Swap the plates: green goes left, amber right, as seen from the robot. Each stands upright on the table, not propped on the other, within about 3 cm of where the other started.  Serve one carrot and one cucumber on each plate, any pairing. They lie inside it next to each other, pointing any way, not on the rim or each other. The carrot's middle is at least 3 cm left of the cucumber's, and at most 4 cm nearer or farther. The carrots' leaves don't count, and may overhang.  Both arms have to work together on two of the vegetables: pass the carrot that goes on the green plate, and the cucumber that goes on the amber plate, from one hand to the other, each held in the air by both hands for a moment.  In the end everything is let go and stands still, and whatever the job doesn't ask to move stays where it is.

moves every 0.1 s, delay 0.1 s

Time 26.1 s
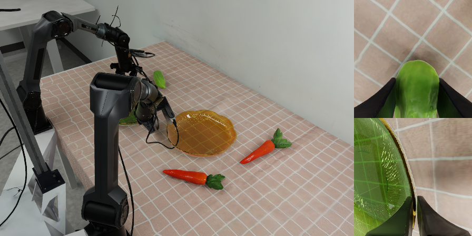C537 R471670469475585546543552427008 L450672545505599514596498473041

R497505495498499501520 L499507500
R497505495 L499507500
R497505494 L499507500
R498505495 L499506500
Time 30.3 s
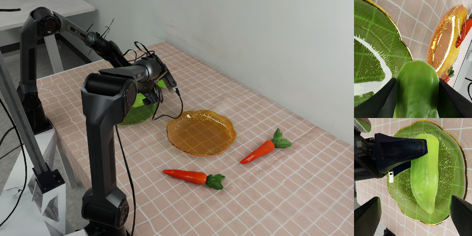C537 R471640476469575559552565444078 L476657492564561452557421476041

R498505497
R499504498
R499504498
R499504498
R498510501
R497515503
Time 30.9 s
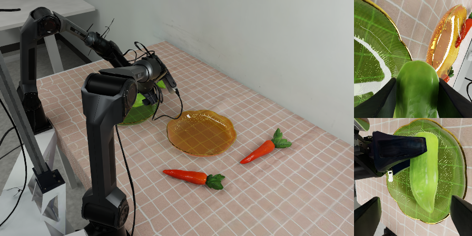C537 R471640475469575558551565444078 L477657492564560452557421476041

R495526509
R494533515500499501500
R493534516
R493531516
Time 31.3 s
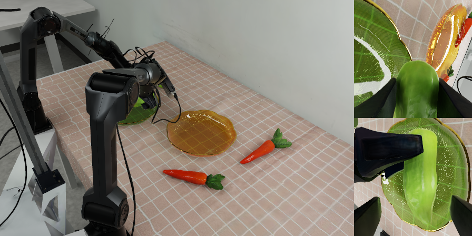C537 R469648478467575557551565444078 L476656492564560452557421476041

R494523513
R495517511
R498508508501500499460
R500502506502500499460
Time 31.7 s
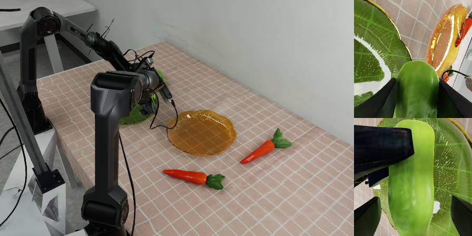C537 R467657482466576556551565443064 L476657492564560452557421476041

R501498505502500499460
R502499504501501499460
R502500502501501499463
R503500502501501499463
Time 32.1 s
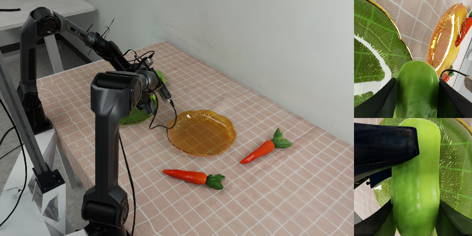C537 R466656482466575556551565444037 L476657491564560452556421476041

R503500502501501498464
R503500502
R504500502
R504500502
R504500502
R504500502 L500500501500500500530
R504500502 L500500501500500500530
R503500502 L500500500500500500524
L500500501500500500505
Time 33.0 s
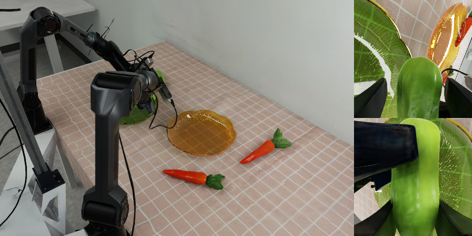C537 R467656483468575558551565444037 L476657491564560452557421476066

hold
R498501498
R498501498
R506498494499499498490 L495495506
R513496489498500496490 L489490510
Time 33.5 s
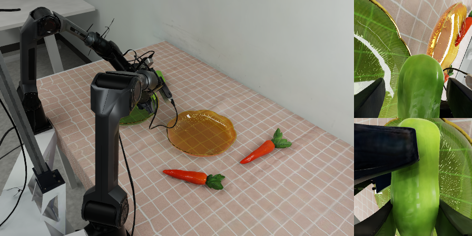C537 R467656483468575558551565444037 L476656491563560451557421477069

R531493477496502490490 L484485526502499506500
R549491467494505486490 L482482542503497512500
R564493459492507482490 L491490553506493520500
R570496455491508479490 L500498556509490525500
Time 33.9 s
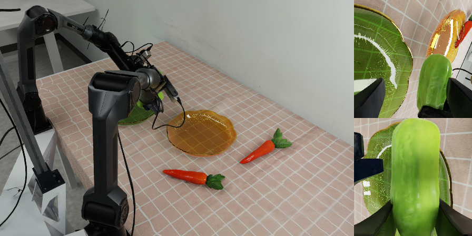C537 R477654477479580556557556441037 L473651500560565453562425476069

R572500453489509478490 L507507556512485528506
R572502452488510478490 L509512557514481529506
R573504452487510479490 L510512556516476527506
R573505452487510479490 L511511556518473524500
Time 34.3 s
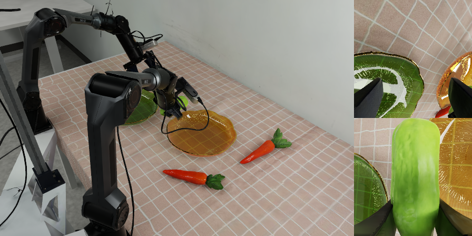C537 R500653462505588547563534430037 L476650519545585472584449481074

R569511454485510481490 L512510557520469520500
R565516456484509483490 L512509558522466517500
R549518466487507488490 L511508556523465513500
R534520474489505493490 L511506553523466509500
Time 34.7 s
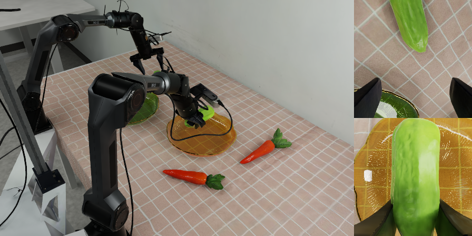C537 R521656449528590532561509422037 L480652536528596504596472502077

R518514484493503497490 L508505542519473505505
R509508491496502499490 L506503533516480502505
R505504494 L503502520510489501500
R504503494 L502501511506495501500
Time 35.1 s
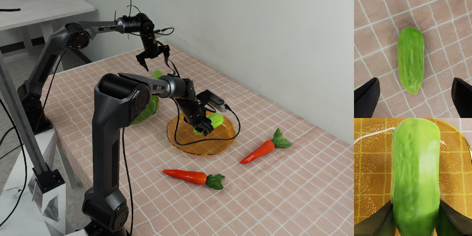C537 R527659445533591526560501420037 L483654548517594529593475526081

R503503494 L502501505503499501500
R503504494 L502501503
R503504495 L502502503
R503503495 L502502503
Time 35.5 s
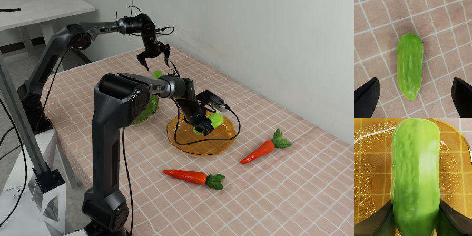C537 R527659445533591526560501420037 L483653549516594532593475528081

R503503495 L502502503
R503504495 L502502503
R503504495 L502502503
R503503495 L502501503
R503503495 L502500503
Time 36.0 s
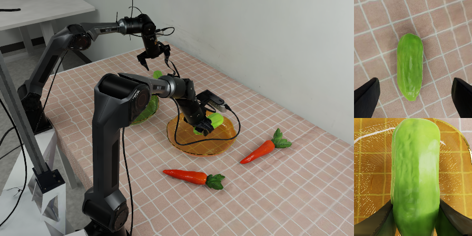C537 R527659445533591526560501420037 L483654549515593532593476527081

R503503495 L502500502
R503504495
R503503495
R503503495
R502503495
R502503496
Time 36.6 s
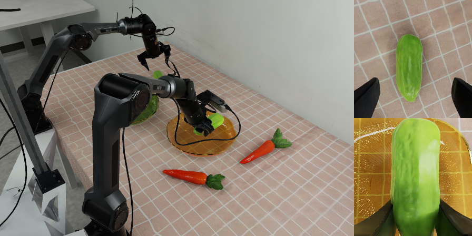C537 R527660445533591526560501420037 L483654549515593533593475527081

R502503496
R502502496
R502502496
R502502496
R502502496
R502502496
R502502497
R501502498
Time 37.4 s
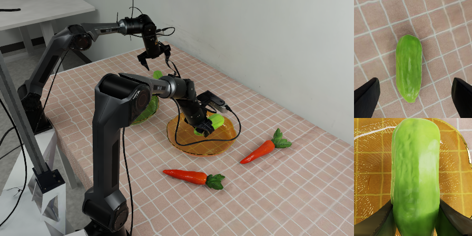C537 R527660444533591524559500420037 L483654550515593533593475527081

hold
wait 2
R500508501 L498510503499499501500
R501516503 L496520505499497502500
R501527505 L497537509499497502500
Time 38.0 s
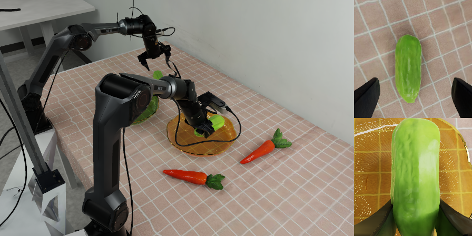C537 R528662444533592523559499419037 L484656550515593533593475527081

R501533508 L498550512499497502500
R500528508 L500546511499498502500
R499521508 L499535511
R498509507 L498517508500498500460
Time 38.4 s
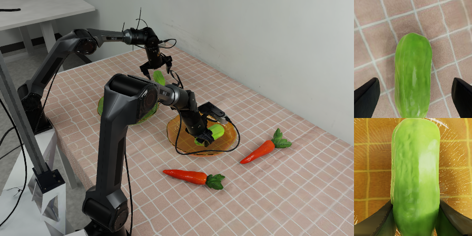C537 R528672444533592522558499419037 L484671552512594532593478529081

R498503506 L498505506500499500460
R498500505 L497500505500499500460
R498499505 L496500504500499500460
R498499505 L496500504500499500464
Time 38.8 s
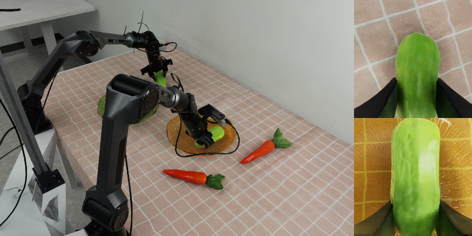C537 R529673444533592522558499418037 L485672552513594533593478529038

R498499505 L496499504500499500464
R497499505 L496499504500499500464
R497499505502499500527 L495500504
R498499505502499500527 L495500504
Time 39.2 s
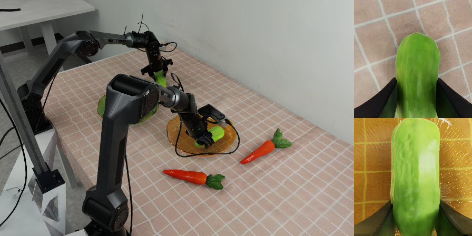C537 R529673444533592522558499418039 L485672552513594533593477529038

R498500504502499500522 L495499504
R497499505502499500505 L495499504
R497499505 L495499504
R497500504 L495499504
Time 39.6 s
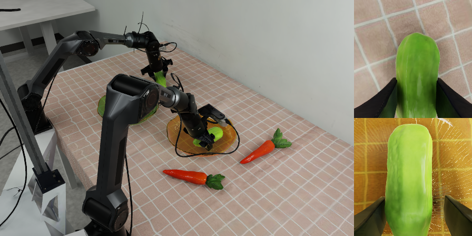C537 R529673444533592523558499419063 L485672552513594533593477529038

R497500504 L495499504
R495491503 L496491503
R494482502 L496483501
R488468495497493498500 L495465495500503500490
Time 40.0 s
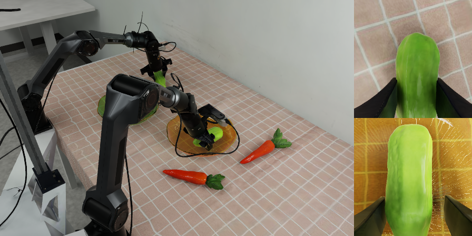C537 R529672444533591523558499419063 L484672553512594533593477530038

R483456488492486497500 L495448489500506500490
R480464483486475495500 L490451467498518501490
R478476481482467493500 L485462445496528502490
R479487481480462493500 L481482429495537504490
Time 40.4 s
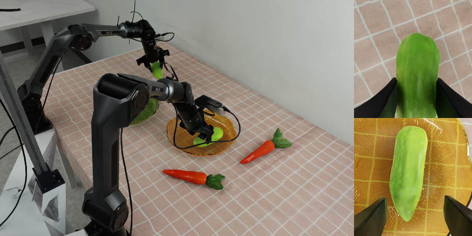C537 R524661439534592518573487434063 L479657547515594530596479517038

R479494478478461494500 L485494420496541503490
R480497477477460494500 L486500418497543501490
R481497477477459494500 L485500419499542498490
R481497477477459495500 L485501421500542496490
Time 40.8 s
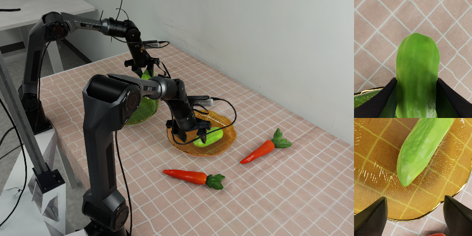C537 R518660432532594509592471476063 L471656522522596517595483473038

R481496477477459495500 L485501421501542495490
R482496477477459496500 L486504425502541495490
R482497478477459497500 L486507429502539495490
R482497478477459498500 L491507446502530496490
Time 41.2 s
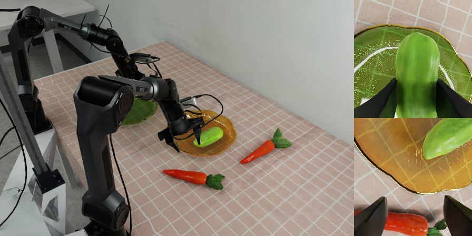C537 R514659425533594502592467520063 L465657500530595507576480438038

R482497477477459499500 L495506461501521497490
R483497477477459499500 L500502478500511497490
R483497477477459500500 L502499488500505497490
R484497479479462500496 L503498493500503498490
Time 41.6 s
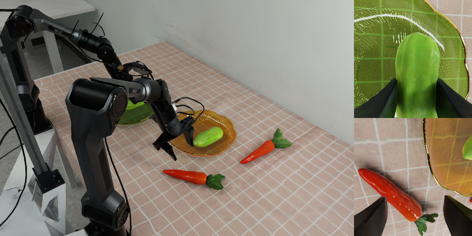C537 R508658417535593493569479570063 L462660489533594501560480422038

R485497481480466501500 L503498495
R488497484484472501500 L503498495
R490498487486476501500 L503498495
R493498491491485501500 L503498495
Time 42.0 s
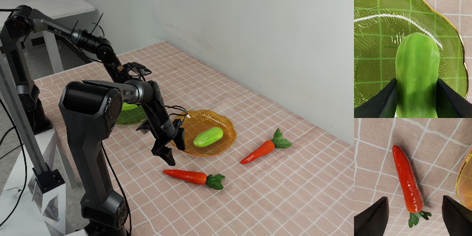C537 R504658412537592488545494589060 L462660489533594501559480422038

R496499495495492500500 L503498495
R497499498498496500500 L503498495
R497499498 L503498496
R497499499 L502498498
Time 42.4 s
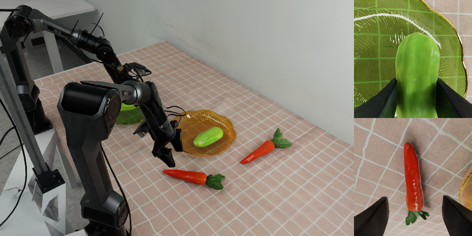C537 R504658411538592486537499593060 L462660488533594500558480421038

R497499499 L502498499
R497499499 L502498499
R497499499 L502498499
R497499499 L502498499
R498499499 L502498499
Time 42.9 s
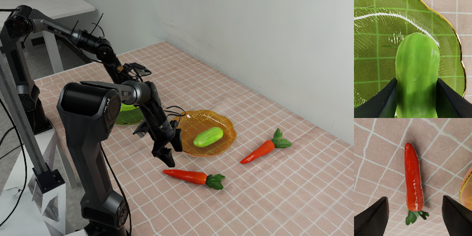C537 R503657411538592487536499593060 L462660488533594500558480421038

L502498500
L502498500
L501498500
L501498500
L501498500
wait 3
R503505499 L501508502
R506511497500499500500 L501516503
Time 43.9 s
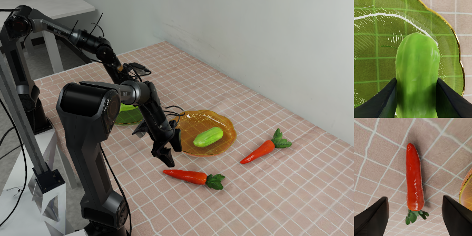C537 R503657410538591486535500594060 L463659488534594500558479421038

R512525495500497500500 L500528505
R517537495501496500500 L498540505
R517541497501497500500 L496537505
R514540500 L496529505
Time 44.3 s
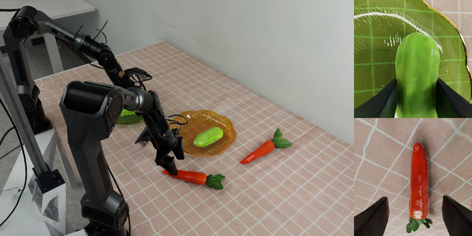C537 R506665408538591486532501595060 L464666488536593500557478421038

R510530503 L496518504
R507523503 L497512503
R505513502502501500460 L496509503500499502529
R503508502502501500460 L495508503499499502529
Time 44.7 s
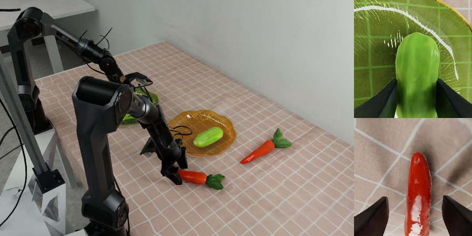C537 R509674408539591487529501596045 L464670489536593500557478421042

R502505501502501500460 L495508502499499502524
R502504501502502500473 L494508502500499502505
R502504501501502500476 L494508502
R501503501501502501477 L494508502500499503500
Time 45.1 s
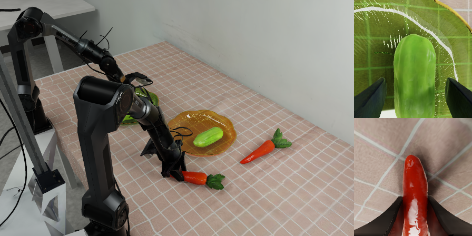C537 R509675408539591488529500596024 L464670489537593500557477421066

R501503501501502501477 L494507502
R502503501 L492500503
R501503501 L491493503500500503500
R501495501 L487475503
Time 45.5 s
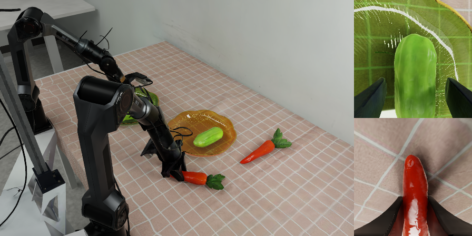C537 R509675408539591488530500596024 L464670489537593500557477421066

R501488501501501500490 L484459504500499501500
R497470505501497500490 L488444500499498495500
R494454511501494499490 L493437495499498491500
R481460528502481498490 L500434487498497488500
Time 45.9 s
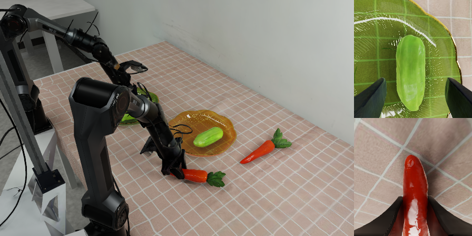C537 R509667408541591489526500596024 L462652488543590500555474421066

R469473542502470498490 L504434481495496486500
R460485553502463497490 L510458467489495496500
R457488558503461496490 L516483456484494505500
R455488564504460494490 L513504460484495511505
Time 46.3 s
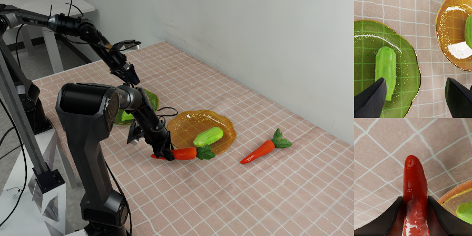C537 R496660421544590504489500599024 L467633479554584495555460427066

R454488567505459494490 L508516470488496513505
R452489569505461493490 L501516485493497510500
R451489569506462493490 L498511493497498507500
R454489565506467493490 L497508498498499504500
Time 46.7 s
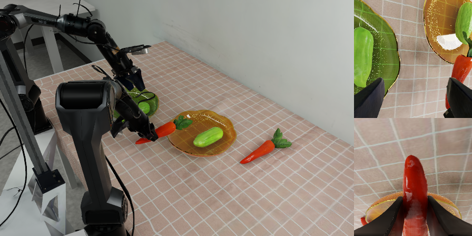C537 R481657441543586527447500585024 L469636472547588488561458433070

R456489561506470494490 L498507499499500503500
R466491548505477495490 L498507500499500503500
R474493537505483497490 L498507500500500503500
R485496523503490499490 L498507501500500503500
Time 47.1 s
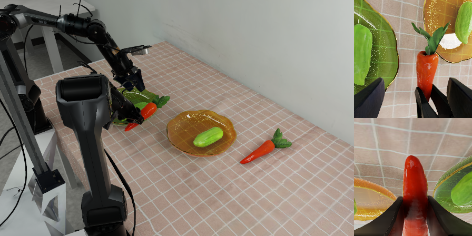C537 R471655455539582541427501568024 L469635472547587487562458434070

R492497515503495500490 L498507501500500503500
R496498510502498500490 L498507501500500503500
R496498509 L498507501500500503500
R497498508 L498507501500500503500
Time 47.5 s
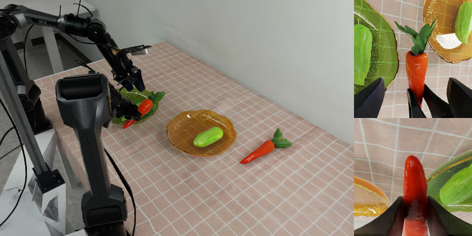C537 R469655458538581544423501564024 L469636472547587487562458434070

R497498507 L498506501500500503500
R498498507 L498504501
R498498507 L498502501
R498498507
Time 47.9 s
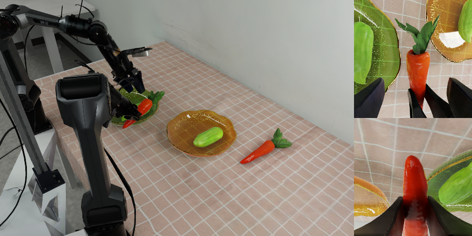C537 R468655458538581544423501564024 L469637472545588487562459434070

R498498507
R498498507
R498499506
R499499504
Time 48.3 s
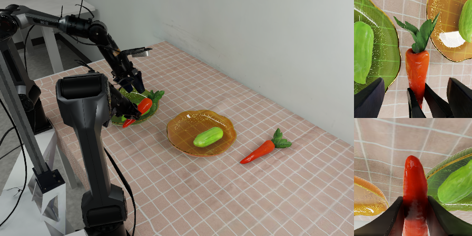C537 R468654459538581545423501564024 L469637471545589487562459434070

R499500502
R499500502
R499500502
hold
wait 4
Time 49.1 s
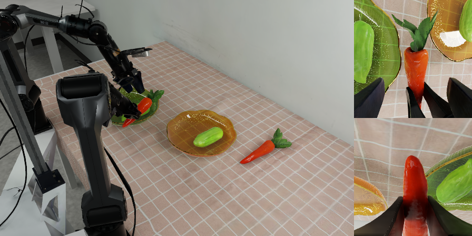C537 R468654460537581545423500563024 L469637471544589487563459434070

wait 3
L503505499
L506511498
L513522497
L518530496499500498500
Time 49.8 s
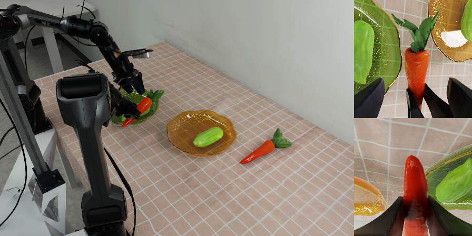C537 R468654460537581546423500563024 L470640472544589487563460434070

L518533494
L516530493
L513523494
L511517495
